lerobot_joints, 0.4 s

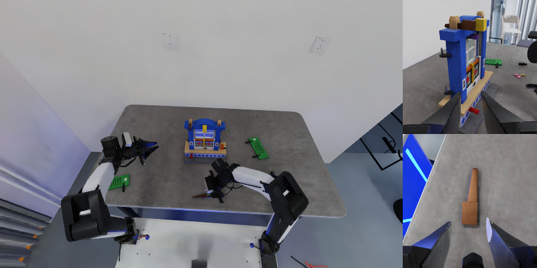R joints 40 99 56 -33 -27 -65, 209 -33 38, -16 47 -87, 95 31 -1, 36. L joints 17 78 46 3 76 29, 343 230 244, 49 -86 -14, -87 -49 1, 21. Camera -105 -5 890, 64 3 -77, 5 -100 1
{"right_j1.pos": 40.0, "right_j2.pos": 99.0, "right_j3.pos": 56.0, "right_j4.pos": -32.8, "right_j5.pos": -26.6, "right_j6.pos": -65.4, "right_grip.pos": 41, "left_j1.pos": 16.8, "left_j2.pos": 78.1, "left_j3.pos": 46.3, "left_j4.pos": 2.6, "left_j5.pos": 75.6, "left_j6.pos": 29.0, "left_grip.pos": 24}

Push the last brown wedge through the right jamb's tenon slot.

{"right_j1.pos": 41.6, "right_j2.pos": 100.8, "right_j3.pos": 54.3, "right_j4.pos": -27.7, "right_j5.pos": -26.2, "right_j6.pos": -62.7, "right_grip.pos": 41, "left_j1.pos": 16.8, "left_j2.pos": 78.1, "left_j3.pos": 46.3, "left_j4.pos": 2.6, "left_j5.pos": 75.6, "left_j6.pos": 29.0, "left_grip.pos": 25}
